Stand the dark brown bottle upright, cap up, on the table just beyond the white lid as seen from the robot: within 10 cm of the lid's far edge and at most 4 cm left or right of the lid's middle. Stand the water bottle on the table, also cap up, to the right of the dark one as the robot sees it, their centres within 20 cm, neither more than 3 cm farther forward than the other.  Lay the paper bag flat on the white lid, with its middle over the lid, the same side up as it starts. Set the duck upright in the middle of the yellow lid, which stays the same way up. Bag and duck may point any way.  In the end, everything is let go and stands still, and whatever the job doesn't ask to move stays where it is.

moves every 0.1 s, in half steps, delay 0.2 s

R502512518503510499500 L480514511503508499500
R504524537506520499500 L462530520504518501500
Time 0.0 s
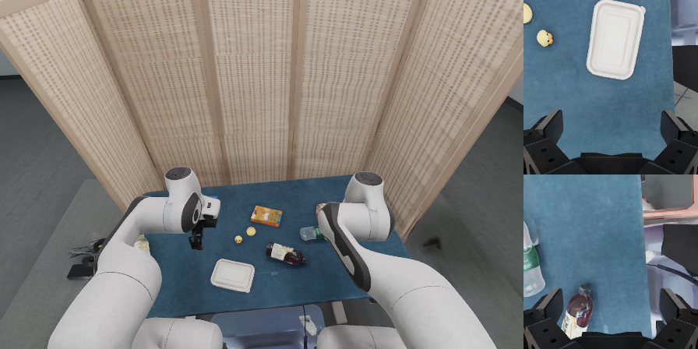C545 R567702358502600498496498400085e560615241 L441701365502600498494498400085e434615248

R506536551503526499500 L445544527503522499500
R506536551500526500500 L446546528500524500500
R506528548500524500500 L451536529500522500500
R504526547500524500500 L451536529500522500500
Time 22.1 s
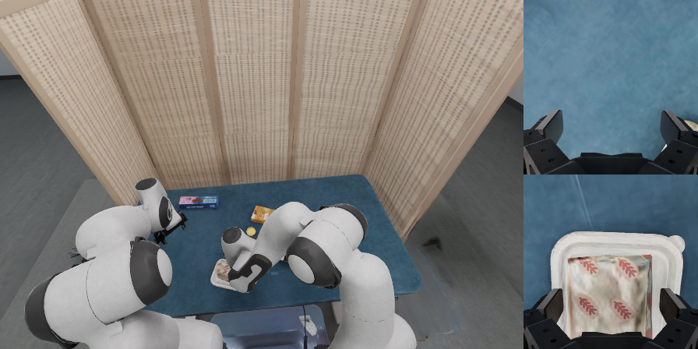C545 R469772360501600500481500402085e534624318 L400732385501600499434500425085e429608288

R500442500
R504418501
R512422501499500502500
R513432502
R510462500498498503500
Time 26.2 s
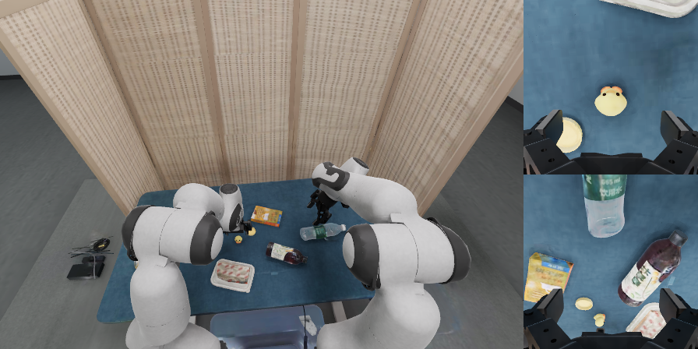C545 R550727407456590494512500401084e564613305 L464760403500600500400500501085e448618320

R509496511501498503500
R516496509501498503500
R522496510
R519498511499498504500
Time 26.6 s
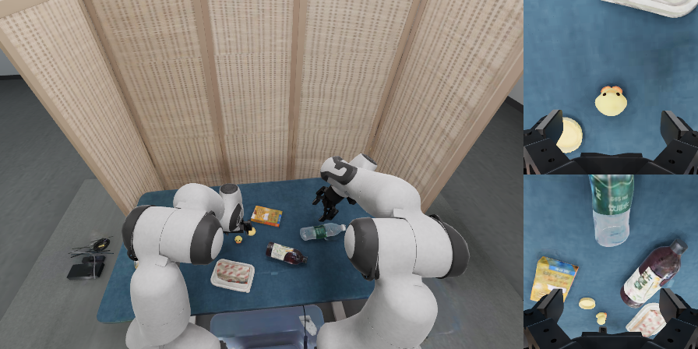C545 R555726410454588493514500401084e566614309 L464760403500600500400500501085e448618320

R511498508
R511498508501498503500
R513496509501498503500
R513498509
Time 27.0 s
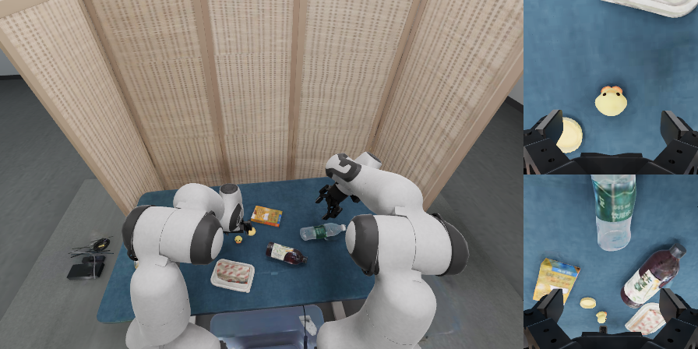C545 R559725411452587492515500401084e568615311 L464760403500600500400500501085e448618320

R508500506
hold
hold
hold
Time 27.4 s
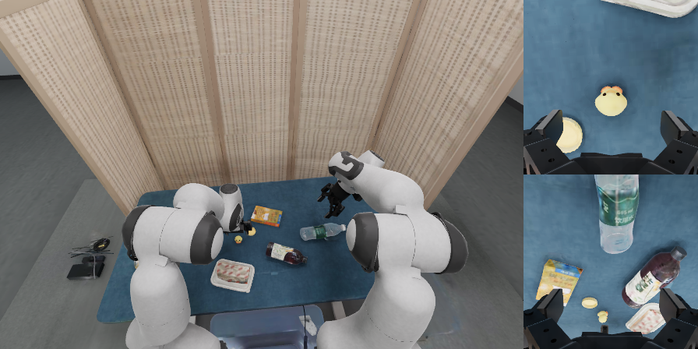C545 R561725413451587492516500401084e569616312 L464760403500600500400500501085e448618321

hold
L501516498
L501530498
L502536501
L501520503
L501510503500500500473
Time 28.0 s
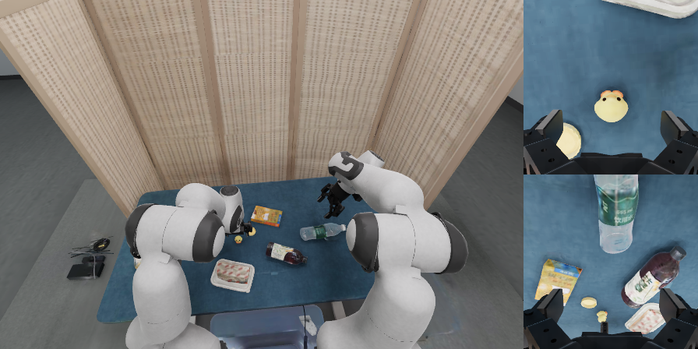C545 R560725412451587492516500401084e569616312 L464764403500600499400500501085e449619323

L500510500500500500473
L501516498500500500476
L502518501502500501485
L501514503500500500494
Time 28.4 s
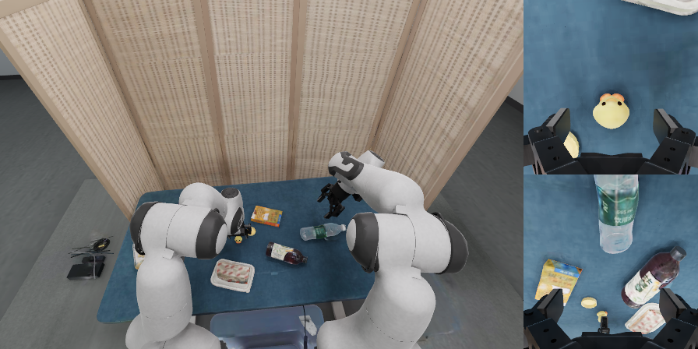C545 R560725412451587492516500401084e569616312 L464767403500600499400500501068e449621325

L499514502
L499510502
L500506500503500499460
L502500501503500499460
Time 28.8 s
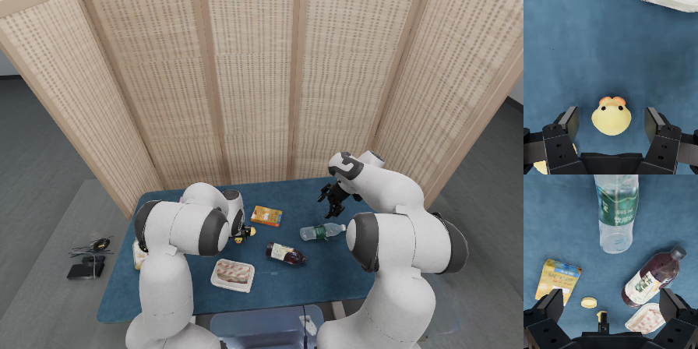C545 R560725412451587492516500401084e569616312 L464770403500600499400500501058e450622327

L501500498500500500460
L499498497500500500460
L500498500500500500463
L500498500500500500472
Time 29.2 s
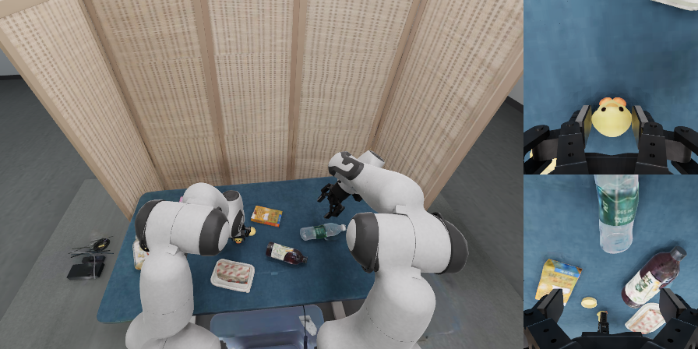C545 R560725412451587492516500401084e569616312 L464771403500600499400500501032e450623328

L498500499500500500474
L498500499500500500474
L500500500500500500474
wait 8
L500474500
L500450500
L513424509
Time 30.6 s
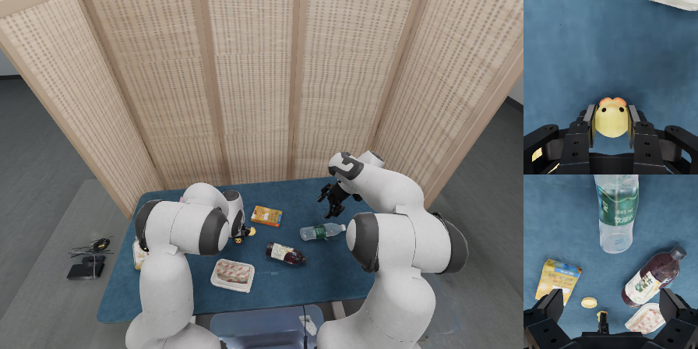C545 R560725412451587492516500401084e569616312 L464770403500600500400500501026e450622327

L525420517
L542454531
L540486533
L534508531
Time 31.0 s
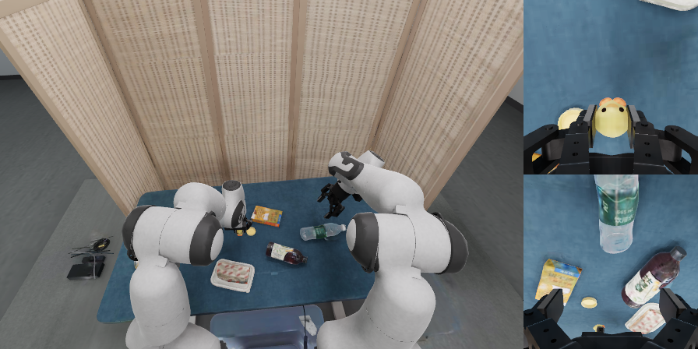C545 R560725412451587492516500401084e569616312 L468756406500600500400500501026e448618320

L526506525
L518498520
L513504514
L509514511
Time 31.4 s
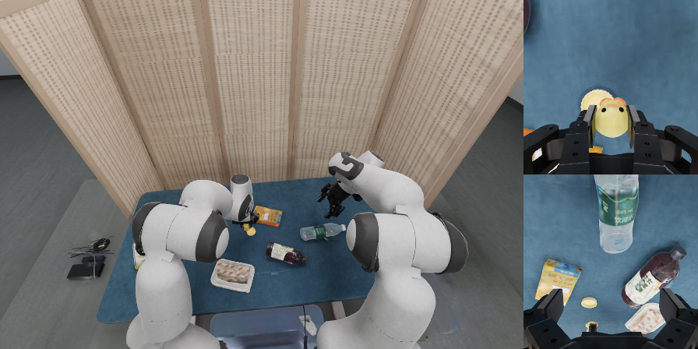C545 R560725412451587492516500401084e569616312 L476755412500600500400500501026e451620323

L510514510
L510510510
L509510508
L508512510
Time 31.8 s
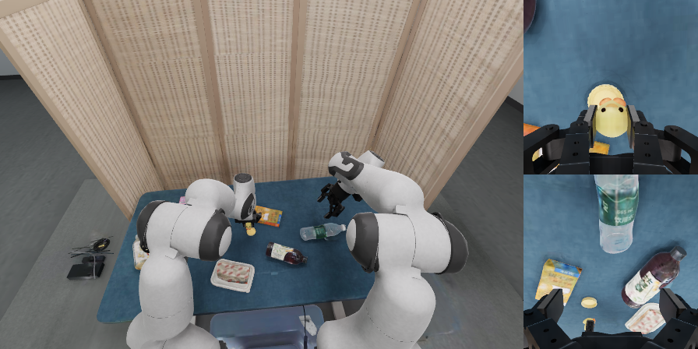C545 R560725412451587492516500401084e569616312 L478757413500600499400500501025e452621325

L508512510
L505506506
hold
hold
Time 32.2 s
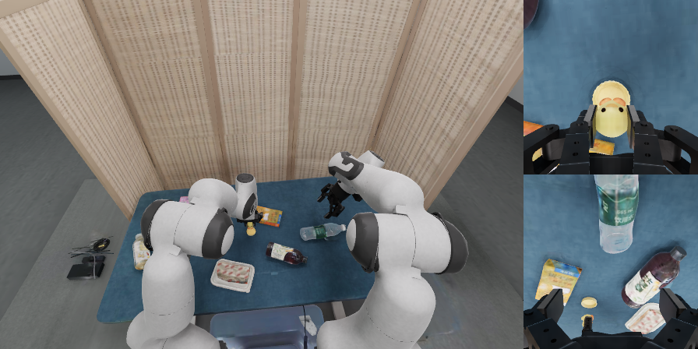C545 R560725412451587492516500401084e569616312 L480758415500600499400500501025e453623327

hold
L497520501
L497534501
L499542502
L501526503
